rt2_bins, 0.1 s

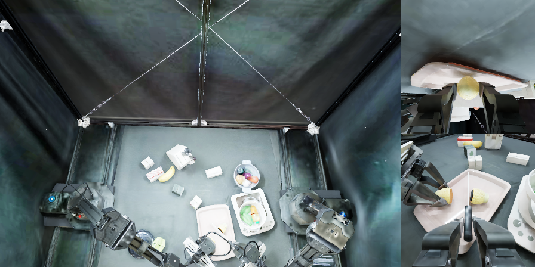R -151 -155 50, 57 64 -51, 73 -68 -3, 12. L -136 -58 23, 55 -52 -65, 70 72 1, 35. Camera -226 18 1241, 44 -2 -90, 2 -100 3

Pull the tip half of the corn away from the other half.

0 128 128 128 128 128 128 255 128 128 128 128 128 128 50
